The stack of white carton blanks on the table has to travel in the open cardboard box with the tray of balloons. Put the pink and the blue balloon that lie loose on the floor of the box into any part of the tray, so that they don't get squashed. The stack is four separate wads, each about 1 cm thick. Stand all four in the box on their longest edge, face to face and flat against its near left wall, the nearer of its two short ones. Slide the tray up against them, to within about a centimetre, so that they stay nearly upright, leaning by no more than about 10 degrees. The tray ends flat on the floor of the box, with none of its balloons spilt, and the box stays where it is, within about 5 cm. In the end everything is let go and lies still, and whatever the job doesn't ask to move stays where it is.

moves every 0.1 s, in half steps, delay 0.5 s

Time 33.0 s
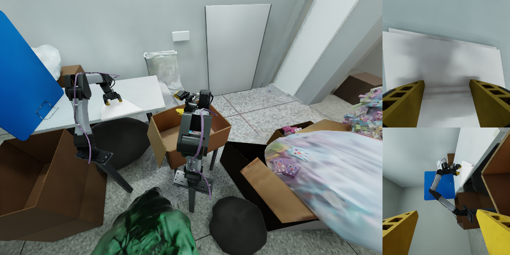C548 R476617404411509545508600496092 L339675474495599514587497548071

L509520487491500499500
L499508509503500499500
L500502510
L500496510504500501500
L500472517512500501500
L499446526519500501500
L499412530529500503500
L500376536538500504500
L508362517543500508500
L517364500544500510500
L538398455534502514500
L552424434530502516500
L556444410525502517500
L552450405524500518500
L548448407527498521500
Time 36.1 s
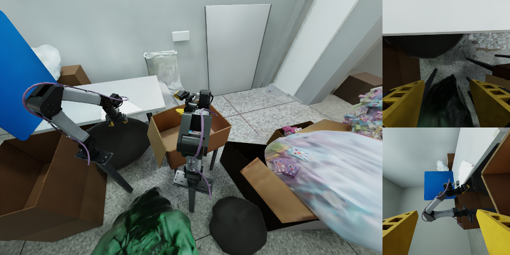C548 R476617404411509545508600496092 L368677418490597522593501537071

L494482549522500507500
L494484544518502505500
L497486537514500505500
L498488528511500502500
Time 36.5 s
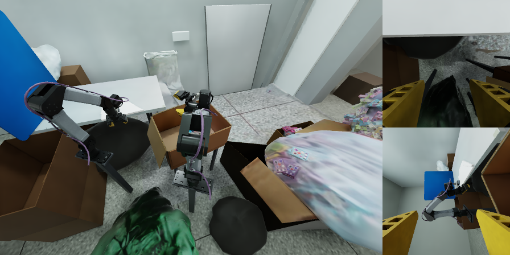C548 R476617404411509545508600496092 L368678419490597523592501538071

L503488521507500500500
L504488515
L503490509
L502496504
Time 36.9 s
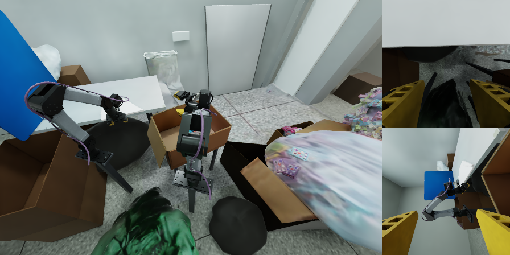C548 R476617404411509545508600496092 L367677422487595528593501538071

hold
hold
hold
hold
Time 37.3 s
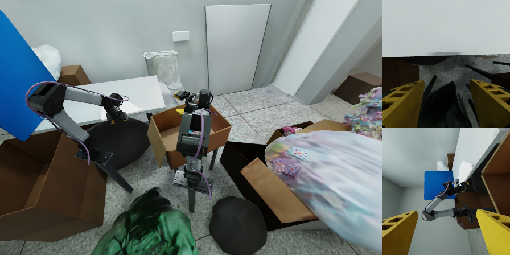C548 R476617404411509545508600496092 L367676425487594532593501537071

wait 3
L501502496
hold
L501502496
hold
hold
L499502502
L499500509500502500500
L494500523
L490500537500506500500
L487502544498506499500
L489502545499508497500
L491502542499512497500
L490502539502516497500
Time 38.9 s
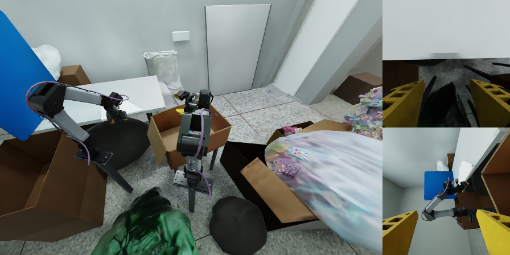C548 R476617404411509545508600496092 L366676426486594532592500538071

L490500539502516497500
L489500541505518496500
L487498547505516496500
L487498547507516497500
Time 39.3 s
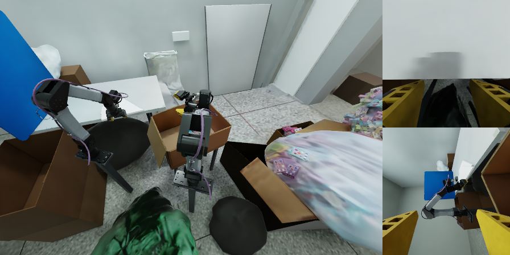C548 R476617404411509545508600496092 L363676432485594531592502538071

L488498550507516497500
L488498550507516497500
L487496551508516496500
L489496553508516496500
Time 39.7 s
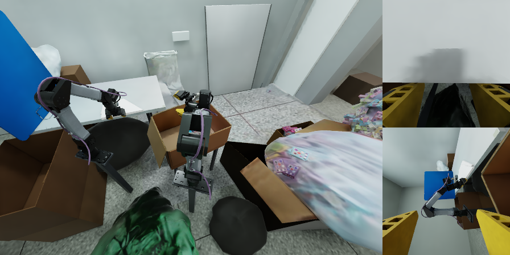C548 R476617404411509545508600496092 L359676435487595530594502533071

L491496549508514496500
L492498548507512497500
L496498541507510497500
L498498535507506497500
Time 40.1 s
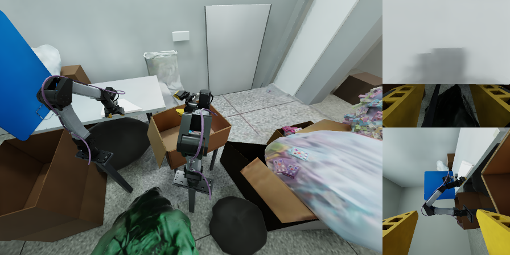C548 R476617404411509545508600496092 L356676440489595529596502528071

L502498526508504496500
L504500522508504496500
L505500521507504497500
L505500521507504497500
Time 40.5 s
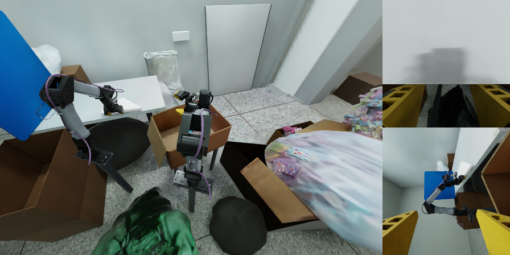C548 R476617404411509545508600496092 L352676445490595530597502524071

L507500519507502497500
L507500519507502497500
L507498519507502497500
L506496516507502497500
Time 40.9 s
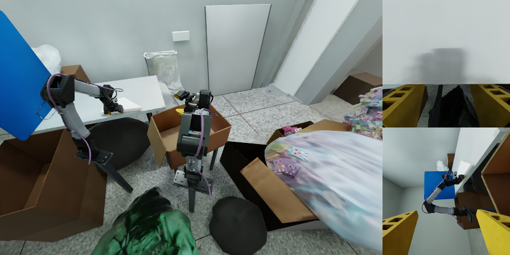C548 R476617404411509545508600496092 L352676447491595531597502523071

L504496512
L503498507
hold
hold
hold
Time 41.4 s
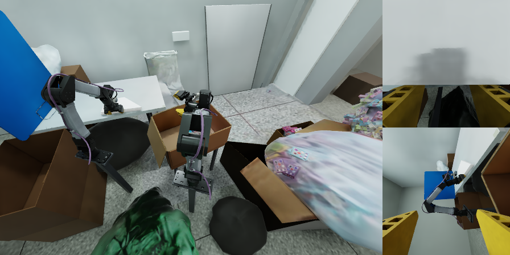C548 R476617404411509545508600496092 L352677448491594532597502523071

L501498488496500499500
L501494477493500500500
L505472465491500499500
L504450452488500499500
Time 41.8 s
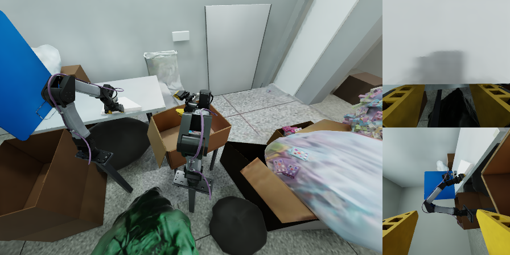C548 R476617404411509545508600496092 L352676449492594534597501522071

L499420466490500500500
L497396486493498500500
L483408532496494502500
L471436557494490501500
L457478582487486501500
L450520592479484503500
L451538590476486500500
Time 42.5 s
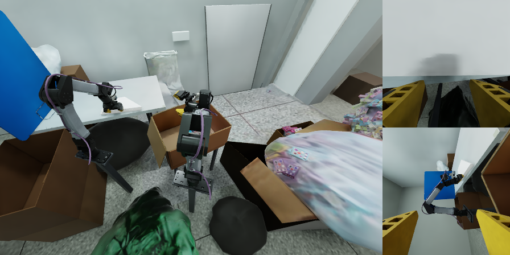C548 R476617404411509545508600496092 L352670449492594533598500522071

L454534585477486501500
L458532576480488501500
L462536566481492499500
L469556542477494499500
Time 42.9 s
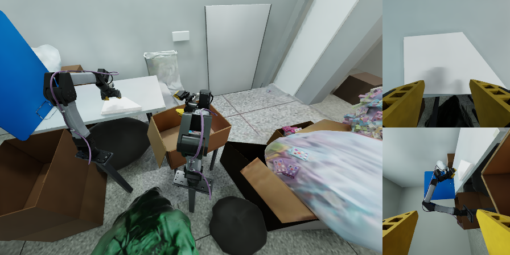C548 R476617404411509545508600496092 L348655468491591542596498526071

L476572525475496498500
L486588500471496497500
L493594488470498494500
L500590476472498495500
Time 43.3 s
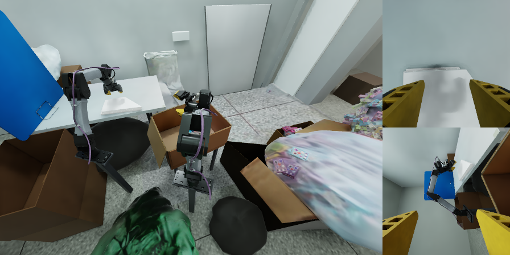C548 R476617404411509545508600496092 L341658491489591541595498531071

L500584471476498496500
L501570467479498498500
L501564467482498498500
L499560466482498498500
